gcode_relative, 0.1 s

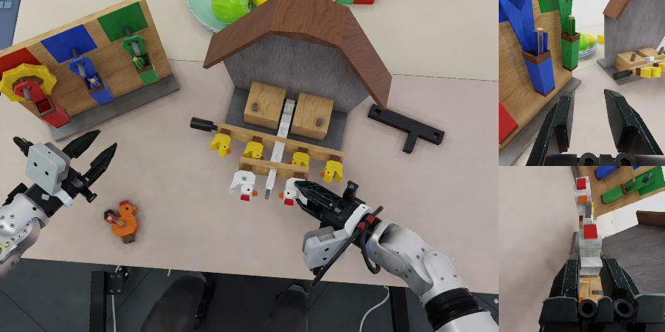R 278 -115 123, 51 79 -35, 55 1 84, 18. L 328 186 137, 82 -53 -21, -54 -84 1, 30. Camera 141 -49 820, 24 2 -97, 7 -100 0

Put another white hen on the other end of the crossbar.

T1 G91 G1 X0.6 Y-0.4 Z-0.3 A0.1 B0.0 C-0.2 S28.4
T2 G91 G1 X-12.7 Y4.4 Z-5.3 A0.1 B0.6 C-1.9 S31.5
